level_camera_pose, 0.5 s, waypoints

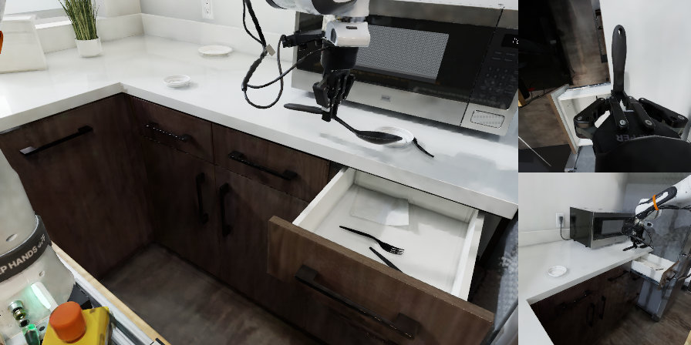R 170 320 744, -2 100 1, 70 1 72, 18. Camera 398, 1 55 84, 100 -1 0
R543580436498600501570501572018

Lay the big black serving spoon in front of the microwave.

R526580474500600500559500581000
